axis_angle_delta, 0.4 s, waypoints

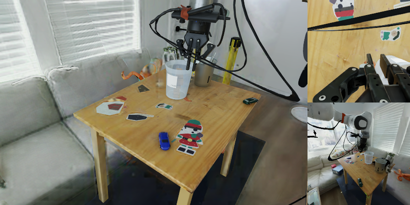R 585 -19 165, -2 23 -97, 99 10 1, 20. Camera 323 605 420, 48 -71 -52, -83 -56 0

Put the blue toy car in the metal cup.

position: -1.7 15.2 -8.1; rotation: 0.80 0.23 0.55 30.0; gripper: 1.9
